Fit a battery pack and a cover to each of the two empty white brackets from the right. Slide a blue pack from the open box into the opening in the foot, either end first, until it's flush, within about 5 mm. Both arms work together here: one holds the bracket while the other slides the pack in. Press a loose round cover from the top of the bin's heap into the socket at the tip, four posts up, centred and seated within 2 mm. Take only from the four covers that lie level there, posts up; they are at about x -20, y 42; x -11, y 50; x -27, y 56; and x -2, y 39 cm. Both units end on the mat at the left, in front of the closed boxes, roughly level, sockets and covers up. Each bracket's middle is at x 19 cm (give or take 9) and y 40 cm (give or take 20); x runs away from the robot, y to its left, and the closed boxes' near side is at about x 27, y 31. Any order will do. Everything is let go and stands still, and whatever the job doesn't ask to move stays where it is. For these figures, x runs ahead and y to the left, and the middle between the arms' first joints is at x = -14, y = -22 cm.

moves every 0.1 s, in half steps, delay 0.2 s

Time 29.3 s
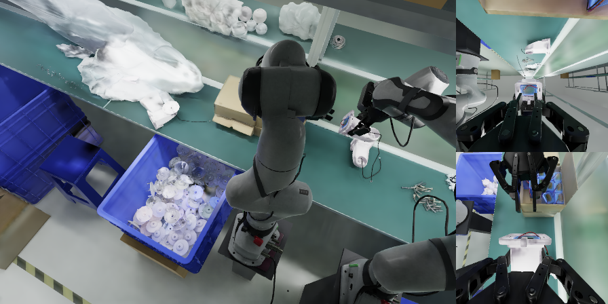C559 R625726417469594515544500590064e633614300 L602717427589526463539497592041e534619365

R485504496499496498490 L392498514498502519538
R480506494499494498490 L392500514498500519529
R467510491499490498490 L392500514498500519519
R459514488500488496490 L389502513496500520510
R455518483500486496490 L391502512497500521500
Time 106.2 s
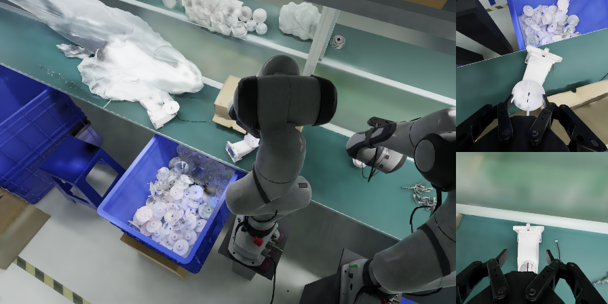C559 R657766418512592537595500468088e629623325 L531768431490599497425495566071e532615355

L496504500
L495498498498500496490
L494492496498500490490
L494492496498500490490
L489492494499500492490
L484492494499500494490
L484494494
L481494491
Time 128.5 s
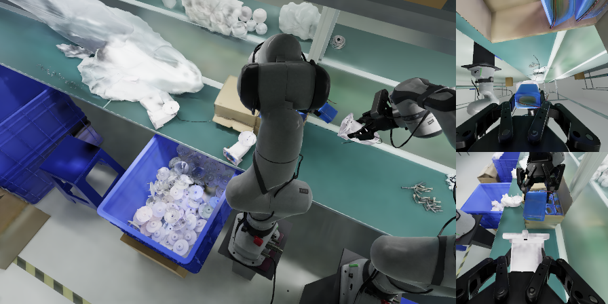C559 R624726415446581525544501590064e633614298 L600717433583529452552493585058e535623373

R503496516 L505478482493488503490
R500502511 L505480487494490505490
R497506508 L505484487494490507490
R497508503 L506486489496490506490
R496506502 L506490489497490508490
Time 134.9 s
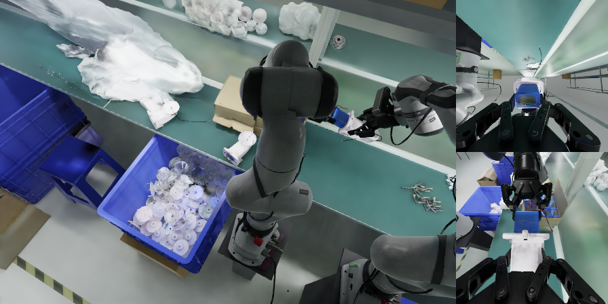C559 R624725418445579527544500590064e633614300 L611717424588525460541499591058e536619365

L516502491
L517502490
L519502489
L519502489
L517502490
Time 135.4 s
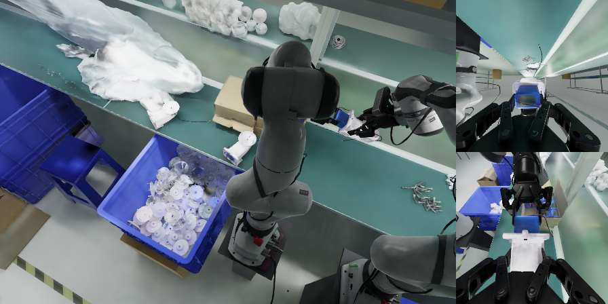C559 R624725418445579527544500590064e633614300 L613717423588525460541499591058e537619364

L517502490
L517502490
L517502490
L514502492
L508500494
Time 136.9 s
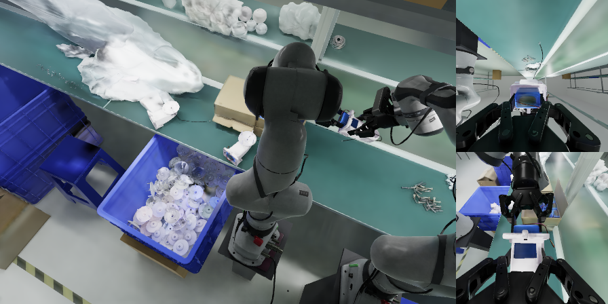C559 R624725418445579527544500590064e633614300 L618718421588525461541498591058e538618363

L499500498498500501512
L497500499498500501506
L493502503
L487504506
L483504510
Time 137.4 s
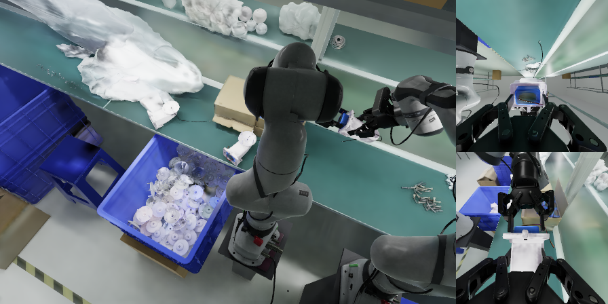C559 R624725418445579527545500590064e633614300 L618718420588525461541498591070e538618363

L477504513
L474502514
L470502516
L469502514
L469502514
L474504510498506501460
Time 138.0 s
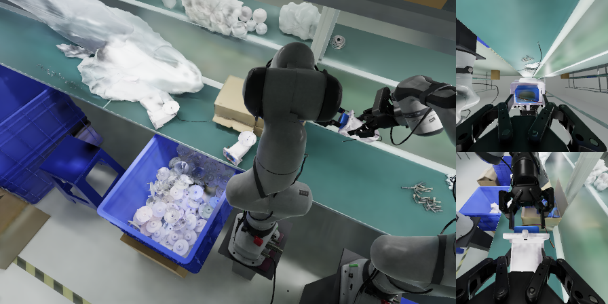C559 R624725418445579527545500590064e633614300 L616717422589525462539498592070e537618363

L479504507499506503460
L483506506499508503460
L485508505499508503460
L484508503499508503460
L484508503499506503464
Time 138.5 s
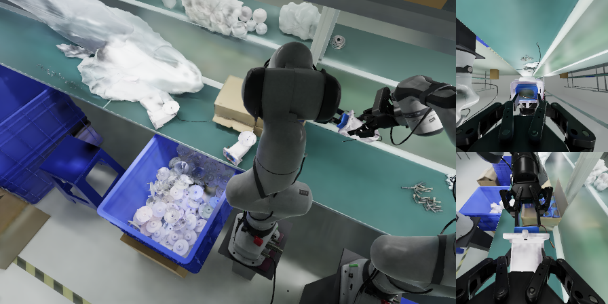C559 R624725418445579527545500590064e633614300 L614716423590524463539498592037e537618363

L487508506498506501474
L490508507496504502484
L496508506496502502494
L500506504
L503504501
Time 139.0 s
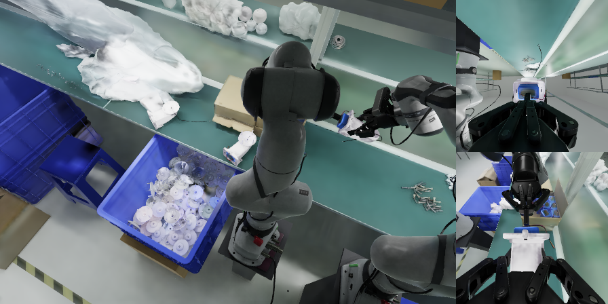C559 R624725418445579527544500590064e633614300 L612717423588525460541498591001e536619364

hold
hold
hold
hold
hold
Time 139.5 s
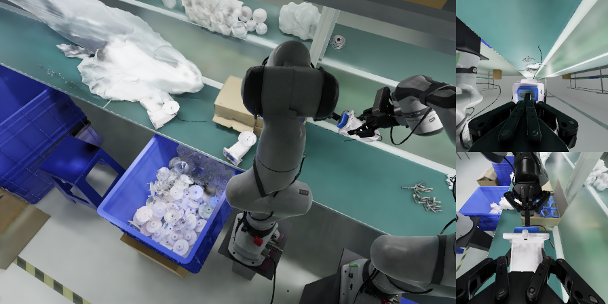C559 R624725418445579527544500590064e633614300 L612718424588525460541499591001e537619365

L507498497
L512500492
L517502490
L522504490
L522504490
L523506492
L522508495
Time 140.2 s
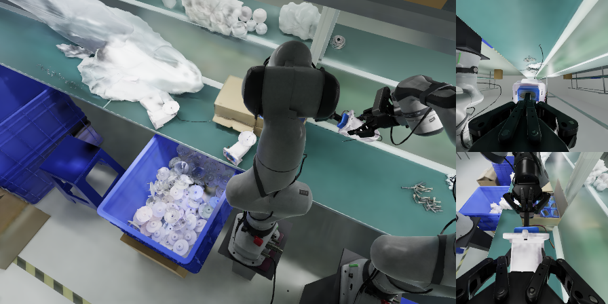C559 R624725418445579527544500590064e633614300 L614718422588525459543500590001e537619365

L524510494502494499500
L524512496502492499500
L523512498502492499500
L518512501503492501500
L512512503503492501500
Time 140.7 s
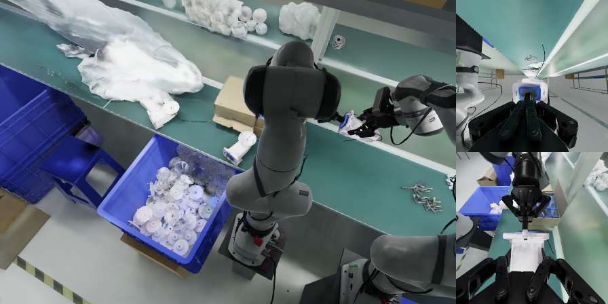C559 R624725418445579527544500590064e633614300 L616718420587524457545500590001e538619365

L511512504503492501500
L509512505503492501500
L509512505503492501500
L508508503502492499500
L506504499
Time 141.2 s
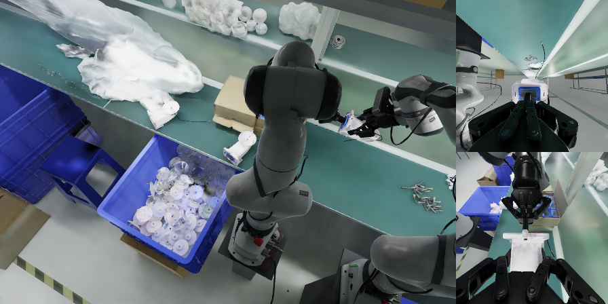C559 R624725418445579527544500590064e633614300 L617718420587525458544500590001e538619365

hold
hold
hold
L497496499
L498496501
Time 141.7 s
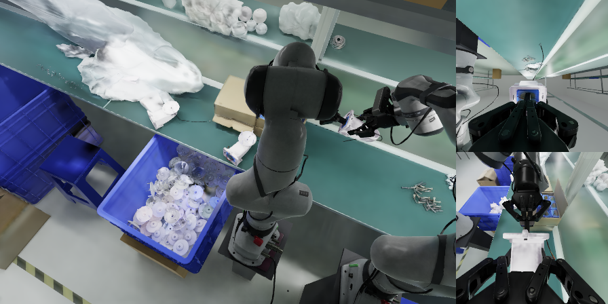C559 R624725418445579527544500590064e633614300 L618720421588524460541500591001e538619365

hold
hold
hold
hold
hold
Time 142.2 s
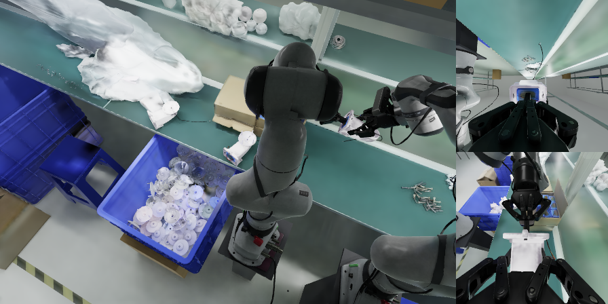C559 R624725418445579527544500590064e633614300 L618719421589525461541499591001e538619364

L478496510
L457490522
L430486530501502502540
L410484534501504502540
L402480531501506502540
L398484527502508505540
L397490520504512509540
L399494515505512511540
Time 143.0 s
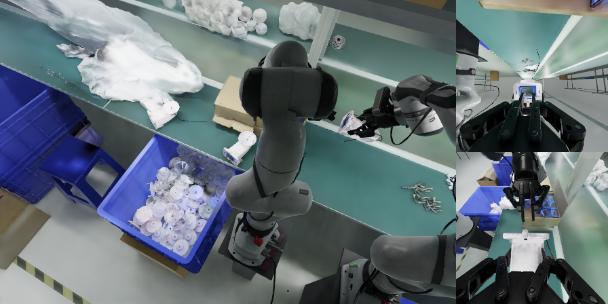C559 R624725418445579527544500590064e633614300 L606718427589527464538498592027e535619364

R490500498 L400498512505514511540
R480502496500498500490 L397500510506512513538
R473502493 L398502507506512513528
R458504490499496498490 L396502508506512513519
R448506486 L393502507506512513509
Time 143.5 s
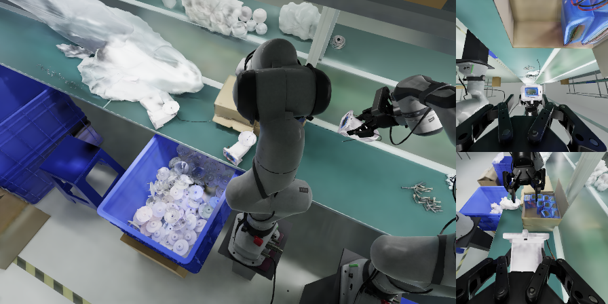C559 R623725418445579526543500590064e633614300 L587719431586536464540496591079e531618364

R443506486501498497490 L394502509506514513500
R441506485502498495490 L393502507504514514500
R442504484502500495490 L392502509504512514500
R443502486504500494490 L394504509504512514500
R445500485505502496490 L392506509504512514500
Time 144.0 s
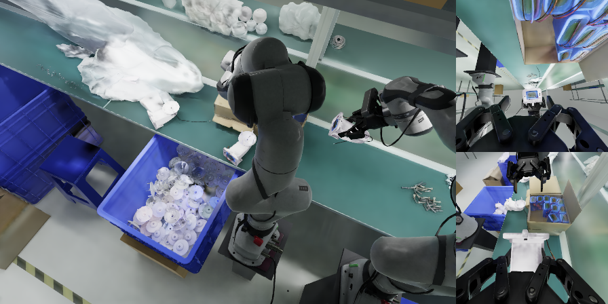C559 R612727416444580522539502592064e632614300 L569720434581546464543493590088e528618363

R445500485505502496490 L390508508502512514500
R447500485505502496490 L391508508502512514500
R447500485505502496490 L390510510502512514500
R445500485505502496490 L389512511501512513500
R445500485505502496490 L390512510501512513500
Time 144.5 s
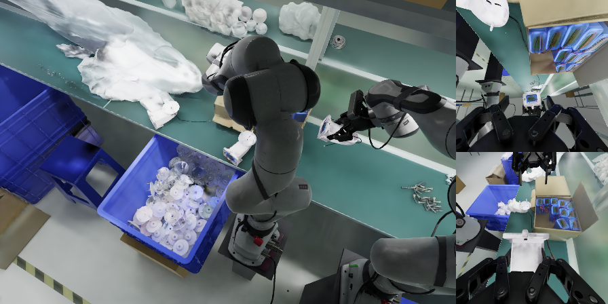C559 R601728414444581519536502593064e629614299 L552721436576556466546491588088e526618363

R445500485506502495490 L388514509499512513500
R444500488506502495490 L388516509499512513500
R446500487505502496490 L388514509499512513500
R447500489505502496490 L386516506499512513500
R448502491505502496490 L385516504498512514500
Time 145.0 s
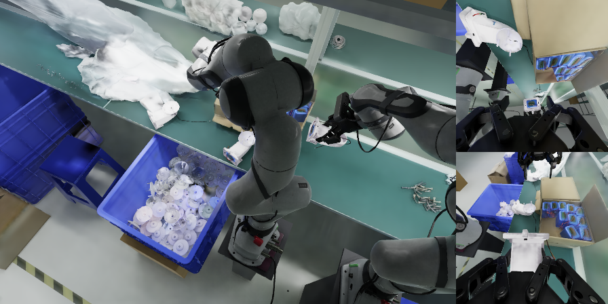C559 R591729412445582518533502594064e628614298 L536723439571563468548490587088e523619365

R448502493505502496490 L386516501498512514500
R446506496505502496490 L385518499498512514500
R444508497505502496490 L385520497499512513500
R445510501505502496490 L386522497499510513500
R444512503505500496490 L385524493500510515500
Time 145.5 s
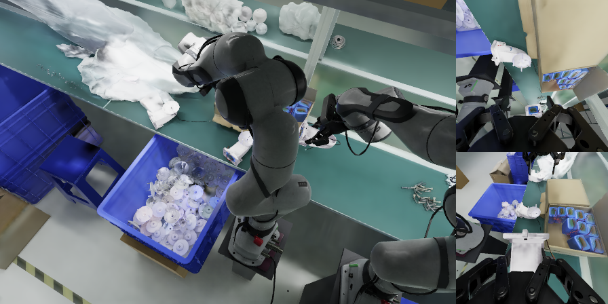C559 R579729409446583516530501595064e626614298 L516725441563571470552489585088e520621367

R444514508 L384528491501510517500
R446514511503500497490 L386530490502510519500
R443512515 L384532487502510519500
R441512520503498497490 L384534482502508519500
R442512522505498496490 L385536480502508519500
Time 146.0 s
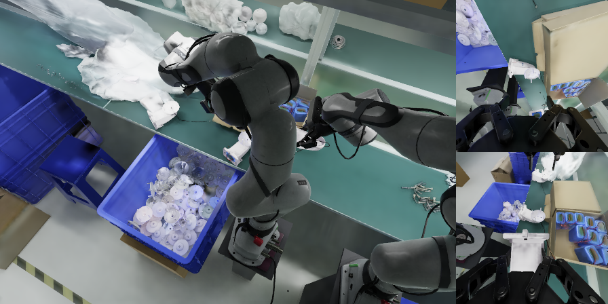C559 R569731407447584515529501596064e624614300 L500727439557577472555489583088e518622368

R442512522505498496490 L387538474505508520500
R441514525505498496490 L389540469505510520500
R443514524504498494490 L394540465505508520500
R442514526504498494490 L400542453502508519500
R440514527505498496490 L403546445502508519500
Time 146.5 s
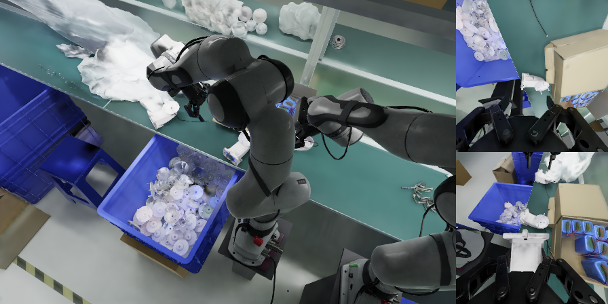C559 R558733408448584513526501597064e623615305 L482732437548585476559490580088e515622368

R438512528 L407546441505508520500
R439512530504498498490 L414546436505508520500
R437514531503498497490 L419544429506508519500
R438512533503498497490 L427538426506508519500
R437514535505498498490 L431538420506508519500
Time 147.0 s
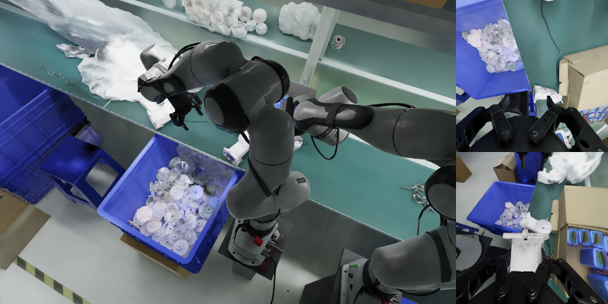C559 R547736410450586511523501597064e621618312 L464741429536591481563492578088e513622366

R435512536505496498490 L435538415506508519500
R435512536 L441538415506508517500
R435512536504498498490 L446538410506508517500
R434512539504498500490 L448540409505508515500
R437512540504498500490 L451538410505506515500
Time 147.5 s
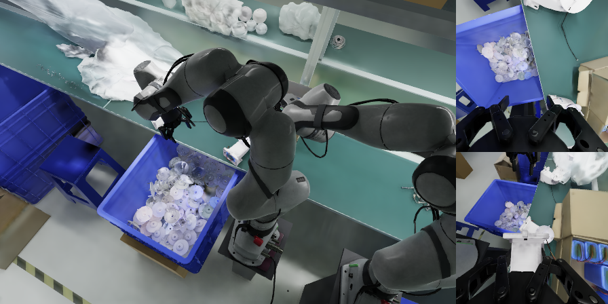C559 R537738413452587509520501598064e618622320 L451748417525596486566494575088e513620361

R438514542504498500490 L452540410505506515500
R437514544504498498490 L452542410507506515500
R437512544504498498490 L456544412506508513500
R434512543504496498490 L457548414504508514500
R433512541 L456552417505508515500
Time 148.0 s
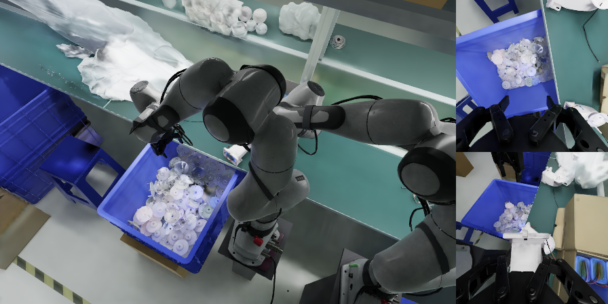C559 R528741416453588507517501598064e615626326 L443756405517598491568495574088e512619357

R434512539503496501490 L457554421505506515500
R436510538502496499490 L460560422505506515500
R436510538 L462568425506506513500
R435508536500496500490 L462574431506506513500
R433510537500494500490 L464582435502504510500
